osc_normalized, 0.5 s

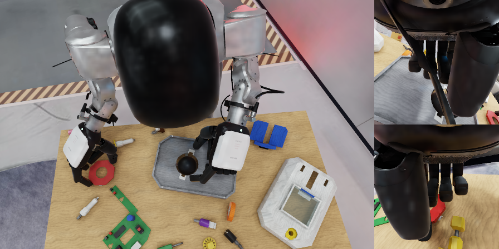R 116 -249 191, 36 28 -89, 61 -79 0, 75, tips 9 63 197, -10 196 196, -14 78 131, -32 80 122, -51 87 115. L 142 38 282, -21 -79 -58, -97 25 0, 72, tips -50 -72 187, -71 -198 181, -50 -79 119, -66 -79 108, -83 -84 96. Camera 295 -6 895, -39 5 -92, 13 99 0

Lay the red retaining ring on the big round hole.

[0.002, 0.006, 0.112, 0.004, 0.000, 0.001, 0.03, 0.000, 0.000, 0.000, 0.000, 0.000, 0.000, 0.000, 0.000, 0.000, 0.000, 0.000, 0.000, 0.000, 0.000, 0.000, 0.000, 0.000, 0.000, 0.000, 0.000, 0.000, -0.53, 0.000, 0.000, 0.000, 0.000, 0.000, 0.000, 0.000, 0.000, 0.000, 0.000, 0.000, 0.000, 0.000, 0.000, 0.000]
